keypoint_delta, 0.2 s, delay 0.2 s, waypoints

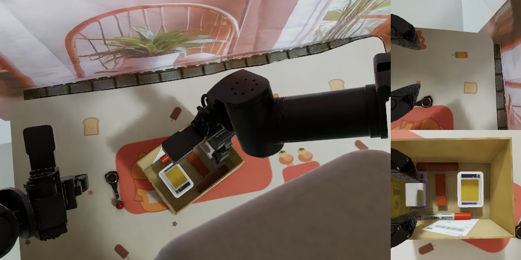R 28 956 214, -10 99 -6, -61 -2 79, 52. L -290 870 115, -23 93 30, 97 18 19, 60. Camera 1028, 0 97 25, 100 0 0

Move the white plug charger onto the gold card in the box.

R499518498498500501504502494 L500500500505502500497500498
